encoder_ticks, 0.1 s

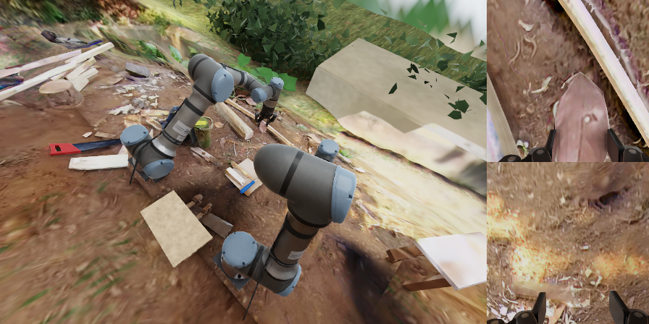R joints -72 -110 -124 -36 90 102, 491 -312 178, -1 0 -100, -100 -9 1, 66. L joints -92 -148 -74 -63 90 -60, 675 170 44, -25 2 -97, 81 -54 -22, 53. Camera -111 -463 1264, 36 37 -86, 72 -70 0
1223,799,634,1636,3074,3210,66,996,366,1210,1328,3075,1367,53

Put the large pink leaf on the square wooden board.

1223,799,634,1636,3074,3210,66,951,448,1101,1385,3066,1251,13
